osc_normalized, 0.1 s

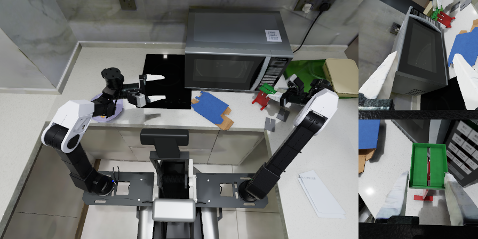R 440 -461 142, 61 64 -46, 72 -69 0, 51. L 329 67 294, 23 -97 -12, -47 0 -88, 77. Camera -147 -36 888, 49 3 -87, 4 -100 -2

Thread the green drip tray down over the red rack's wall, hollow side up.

[0.000, 0.000, 0.000, 0.000, 0.000, 0.000, 0.20, 0.000, 0.000, 0.000, 0.000, 0.000, 0.000, -0.53]
